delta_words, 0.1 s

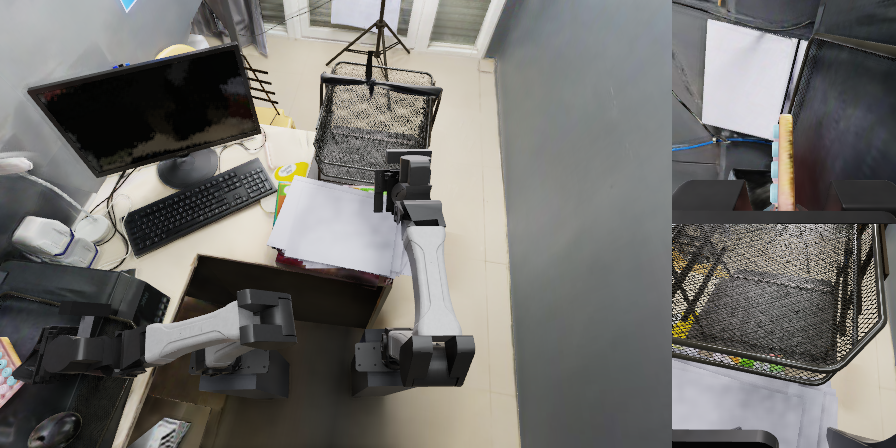R 157 766 458, -1 68 73, 100 0 2, 74. L -589 750 60, -97 20 11, 21 96 19, 16. Camera 984, 1 89 46, 100 -1 0

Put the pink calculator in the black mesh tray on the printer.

R right 0 tipaway 0 L right 3 down 10 away 2 tipnear 1 cw 1 tipright 6 open 13
